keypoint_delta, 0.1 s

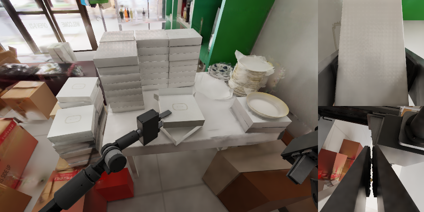R 338 364 127, -78 20 -59, -3 -96 -29, 1. L 40 498 449, 77 6 64, 5 -100 4, 43. Base. Head 0 44. Camera 614, 0 69 72, 100 0 0

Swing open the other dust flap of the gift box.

R500500500501538511499463489 L500504500500508501501494500 B500500500
